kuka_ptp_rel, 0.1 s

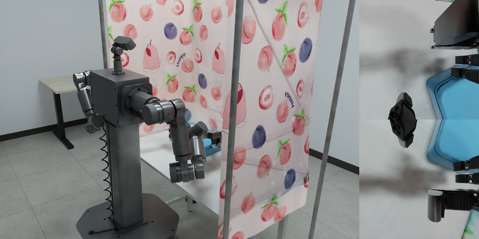R joints -90 75 -143 120 139 48 45, 444 -180 79, -9 14 -99, -98 18 12, 118, tips -61 -30 152, -95 -159 147, -77 -188 143, -6 -90 63. L joints 88 123 88 80 -16 -10 -125, 418 77 79, -16 -15 -98, 95 25 -19, 120, tips -62 50 146, -86 178 129, -70 214 122, -11 105 32. Camera -674 -1444 874, 55 76 -34, 81 -59 0

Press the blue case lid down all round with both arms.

R: PTP_REL {A1 -0.19, A2 0.13, A3 -0.04, A4 -0.13, A5 -0.24, A6 -0.09, A7 0.05}
R: GRIP(123.8)
L: PTP_REL {A1 0.12, A2 -0.39, A3 0.23, A4 -0.09, A5 -0.24, A6 0.20, A7 -0.21}
L: GRIP(124.0)
